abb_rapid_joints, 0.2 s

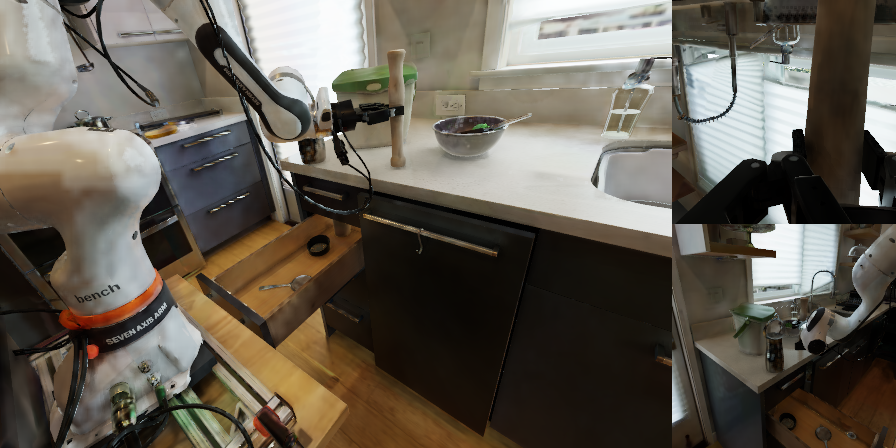R joints 46 22 -38 -124 -113 120 153, 686 -75 154, 71 -71 0, 71 71 2, 39. Camera -18 -499 312, 61 61 -51, 65 -75 -13
MoveAbsJ [45.7,21.9,-38.0,-124.3,-112.9,120.0,153.4], vmax, fine, tool0;
g_MoveTo 38.9;

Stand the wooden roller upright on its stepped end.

MoveAbsJ [45.1,21.8,-37.5,-124.3,-112.8,120.3,153.1], vmax, fine, tool0;
g_MoveTo 0.0;
